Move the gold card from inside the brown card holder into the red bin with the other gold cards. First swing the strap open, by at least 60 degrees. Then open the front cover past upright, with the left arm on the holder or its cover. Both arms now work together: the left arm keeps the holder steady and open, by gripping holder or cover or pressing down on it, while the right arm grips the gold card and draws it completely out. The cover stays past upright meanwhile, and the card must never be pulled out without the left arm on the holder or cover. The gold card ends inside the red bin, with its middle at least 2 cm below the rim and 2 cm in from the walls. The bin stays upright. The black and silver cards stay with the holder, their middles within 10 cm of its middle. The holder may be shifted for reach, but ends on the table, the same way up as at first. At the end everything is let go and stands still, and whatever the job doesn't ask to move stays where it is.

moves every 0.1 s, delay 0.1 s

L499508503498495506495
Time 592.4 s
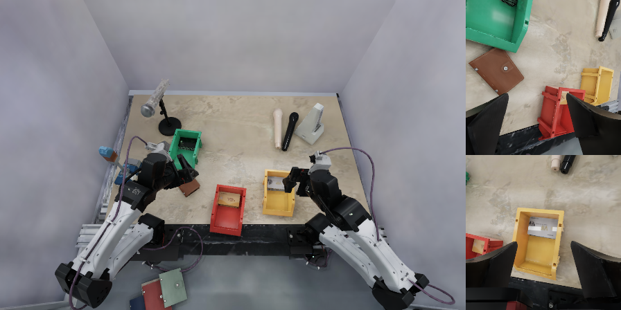C561 R560701336480557580597524506086 L457704341534565568585448507086

L498516506495491512495
L496523509493486517491
L491524512493482519495
L487518516496478520491
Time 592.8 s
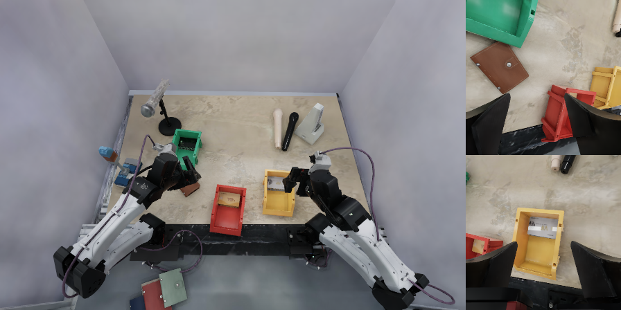C561 R560701336480557580597524506086 L459714340522576561591462515077

L486512518499478520494
L488507521501478520491
L488508521501478520495
L488510519500478521491
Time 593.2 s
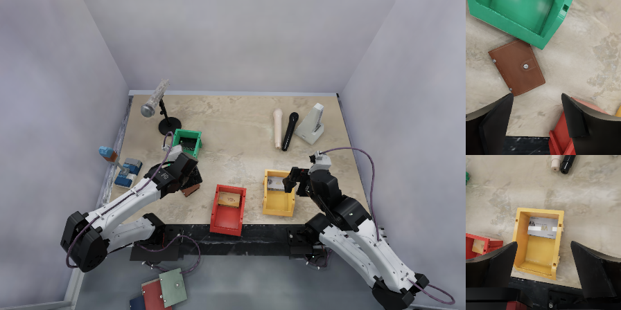C561 R560701336480557580597524506086 L457721342498582557593481530069

L488510517499479521494
L489509516500481520491
L489506514501483518494
L489504512502485516500
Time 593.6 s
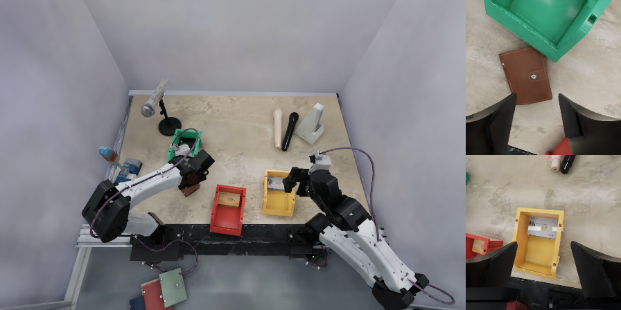C561 R560701336480557580597524506086 L456728346473583549589502546060

L491497509503490511500
L492495508503492510495
L492495507503493510495
L493497508502493511500
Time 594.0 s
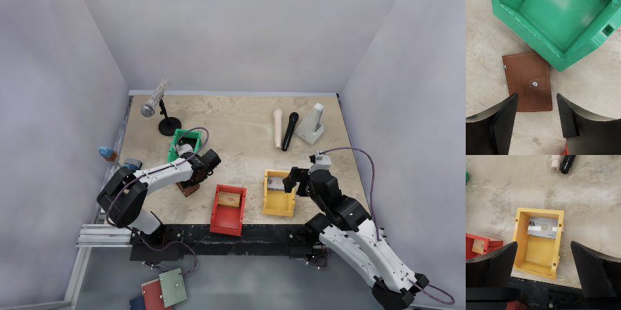C561 R560701336480557580597524506086 L455732348462581544583510555055

L493499507501494511500
L493498506501494511500
L493496506501495511500
L494494506502496509500
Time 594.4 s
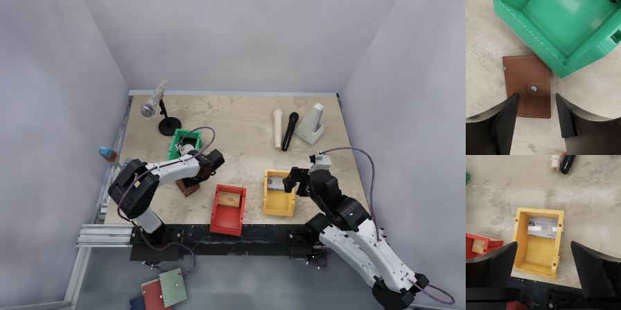C561 R560701336480557580597524506086 L455734349454579540579516559053

L494491504502498507500
L494489503503499506500
L494488504503500506500
L495489504503500505500
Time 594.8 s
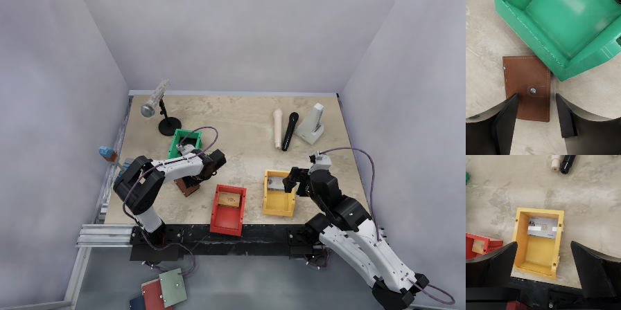C561 R560701336480557580597524506086 L454735349451578538577519561053

L495489504503500505500
L496491504502501505500
L496494502501501504500
L497497500
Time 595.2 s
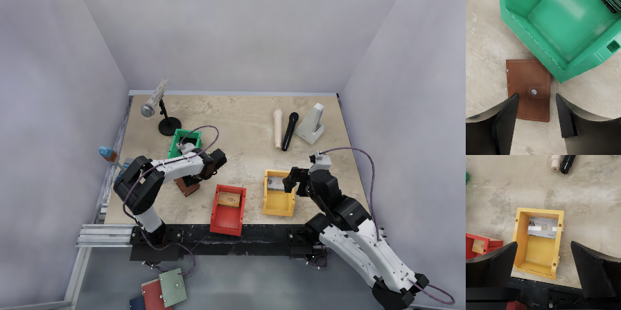C561 R560701336480557580597524506086 L454733350448576540576520561053

L498499499
hold
hold
hold
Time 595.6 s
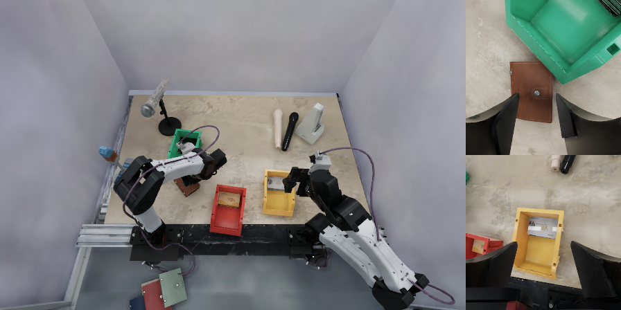C561 R560701336480557580597524506086 L453732350447575540576521561053

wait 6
L502506501497499497500
L503510501495498495500
L503513501494497494500
L504512501494497493500
L503511501495498494500
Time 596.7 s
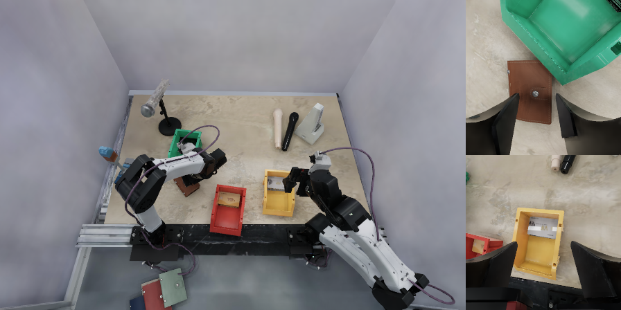C561 R560701336480557580597524506086 L453734350447577537576522561053

L504511501497499495500
L504511501498500496500
L503511500498500497500
L501510499498499497500
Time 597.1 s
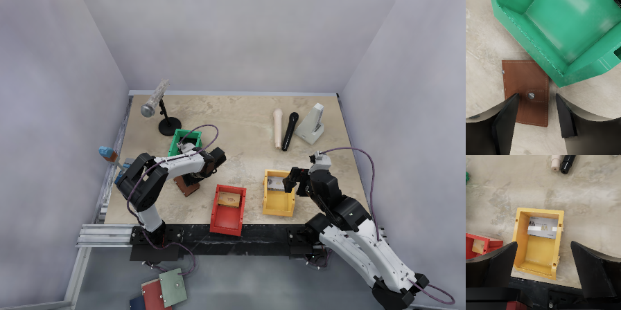C561 R560701336480557580597524506086 L454736351449578535576522561053

L500509497498499498500
L499508497498499497500
L499508497498499498500
L499508497498499498500
L499508496498499498500
L499508496498499498500
L498508496498499498500
L498507496498499498500
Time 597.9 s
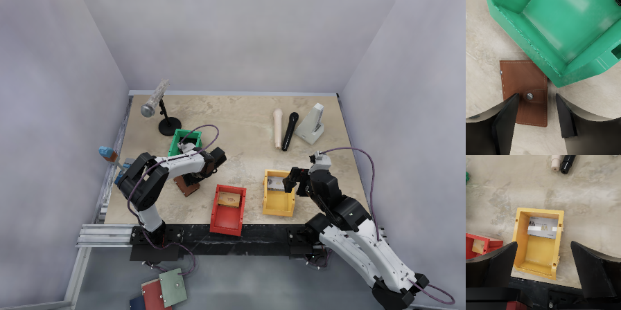C561 R560701336480557580597524506086 L454737351450579536577522560053

L498507496498498498500
L498507496498498498500
L498507496499498498500
L498507496499498498500
L498507496499498498500
L497504496499497498491
L495501496499497498491
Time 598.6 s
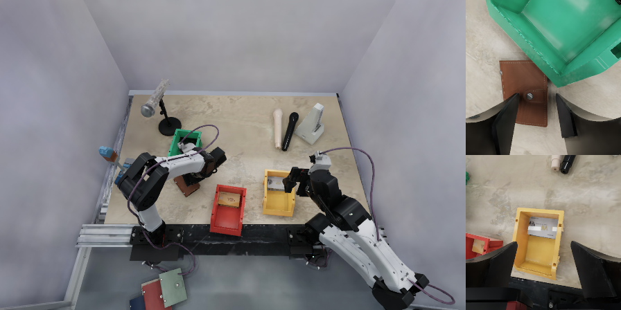C561 R560701336480557580597524506086 L454737351450579535577523560051

L496501497499497498470
L498502498500497497476
L499502499500497497478
L498503498500497498480
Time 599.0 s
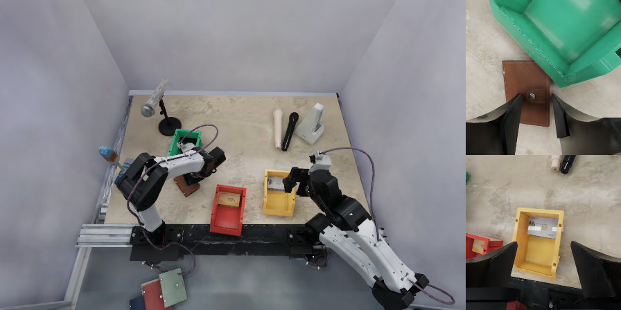C561 R560701336480557580597524506086 L454737350450579535577523560040

L498503498500497498482
L498503497500497498483
L498503497500497498483
L498501498499497498490
L498499497499497498490
L497497496499500498490
L496495494499504498490
L495496491499510498485
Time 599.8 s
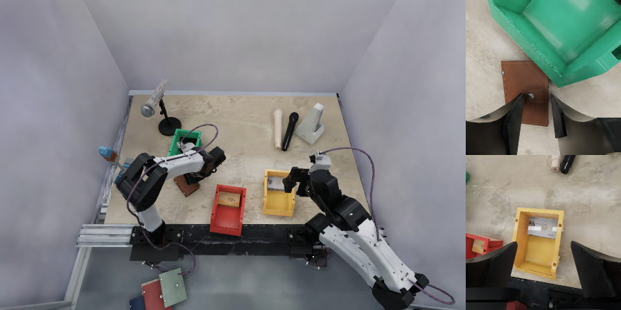C561 R560701336480557580597524506086 L454736351450579535577522560037

L494496488500517499485
L493496486500521499485
L493497485499525501490
L493497485498526502490
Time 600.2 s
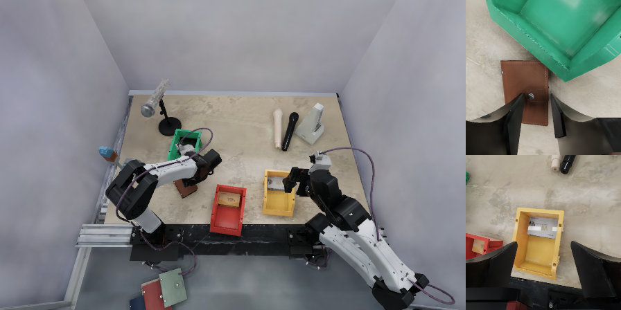C561 R560701336480557580597524506086 L452736348459580543586518548037

L495497486498527502490
L496497487499527502490
L497496488500528501490
L501496492499521507490
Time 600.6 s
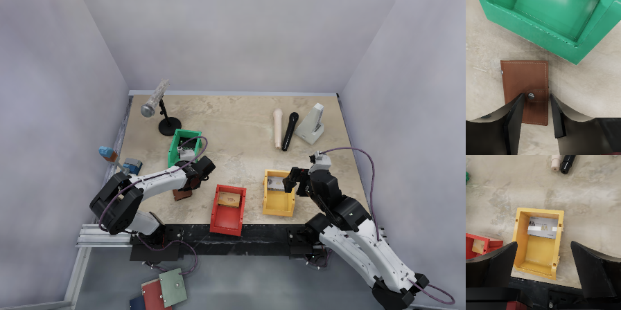C561 R560701336480557580597524506086 L449736343469581550594521526037

L504495496497514514490
L507496501497508521490
L506496502496504526490
L506496502497502525490
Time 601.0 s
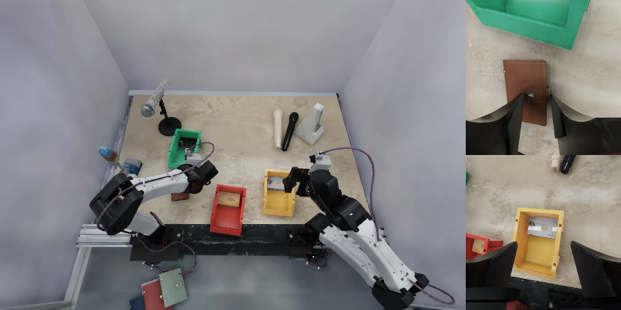C561 R560701336480557580597524506086 L450736342461576551591539512037

L507497501498500522490
L506498501500499517490
L506498501501498513490
L505499500502498507490
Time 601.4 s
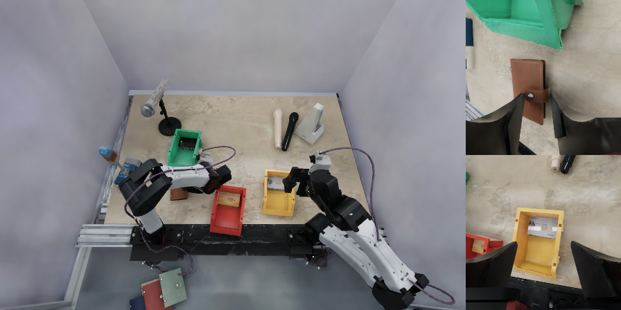C561 R560701336480557580597524506086 L451736343445567549580560508037

L504499500502498503490
L503499500502498499516
L504499501503498498516
L504499501503498498514
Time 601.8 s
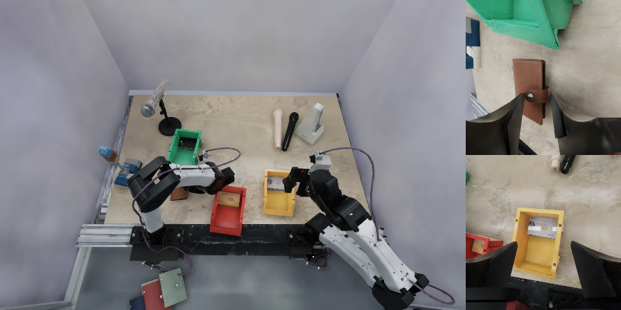C561 R560701336480557580597524506086 L451735343442565549577563508043

L505500501502498497500
L506501501502498497500
L506501501502498497500
L507501501503498496500
L507499501503498494515
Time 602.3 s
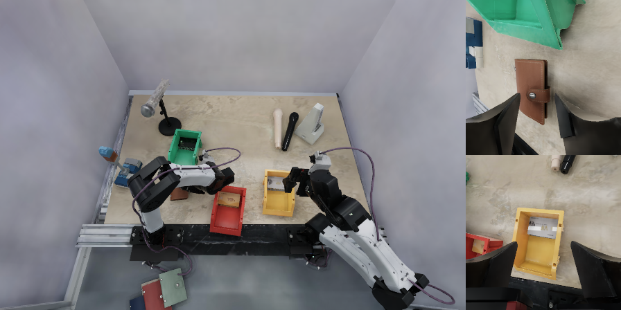C561 R560701336480557580597524506086 L451735343441564549577564508050

L507496502503498491515
L506495501502498483518
L508497501502497474509
L505498500501497469507
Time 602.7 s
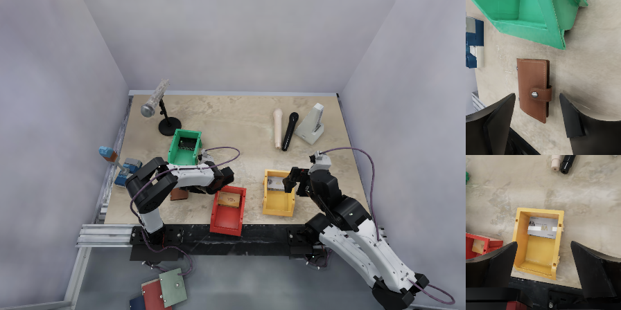C561 R560701336480557580597524506086 L451734343444567549580560510067

L504499501500499469500
L501499500499501473500
L501501500498503475500
L502501500497504480491
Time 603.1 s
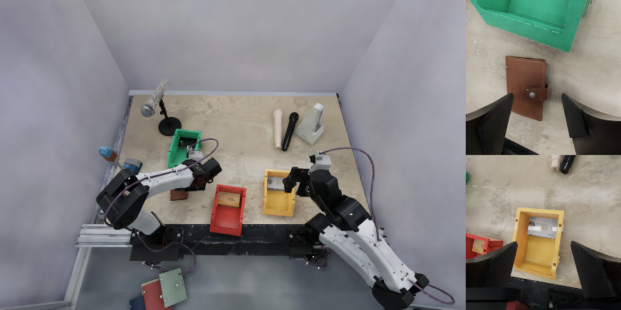C561 R560701336480557580597524506086 L450734343464580547593532517071

L503501500497504483491
L504500500498505490493
L503500499499505494500
L501498499500505498500
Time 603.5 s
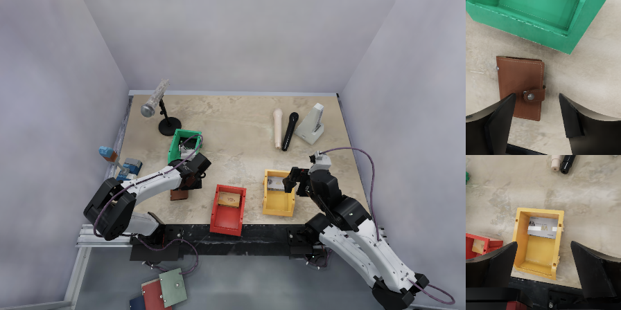C561 R560701336480557580597524506086 L451735343477587544597517517063

L499497499500504499500
L497496499501503500500
L497496499
L497497499
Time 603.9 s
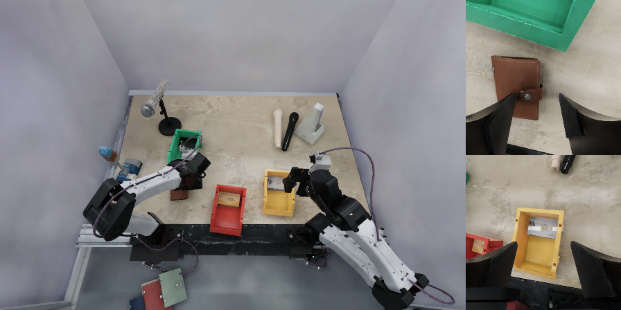C561 R560701336480557580597524506086 L452735343480587544598515515063

L498498500
hold
hold
hold
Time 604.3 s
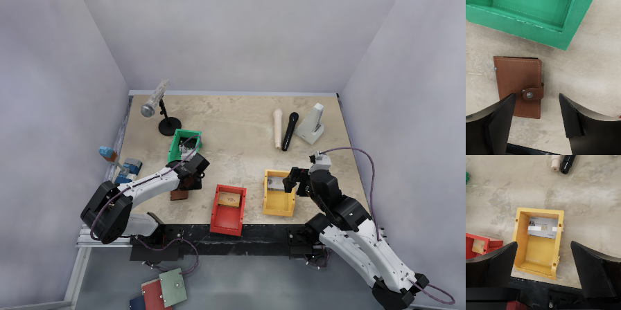C561 R560701336480557580597524506086 L451735342480587545598515513063

L497501500500500501490
L495502500500501501490
L499502501500501500489
L504501502501501500495
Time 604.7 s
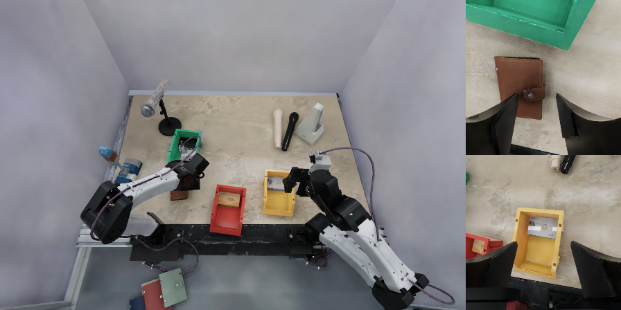C561 R560701336480557580597524506086 L450735342480587545598516513054

L510499503501501499492
L512498503501501499495
L514498503500500500491
L516497504500500500494
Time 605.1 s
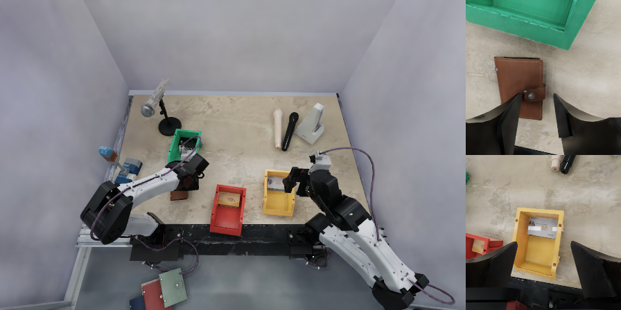C561 R560701336480557580597524506086 L451736342480587545598516511044

L518495505501499500489
L519492506502499499493
L519492506502498498489
L518493506501498497493
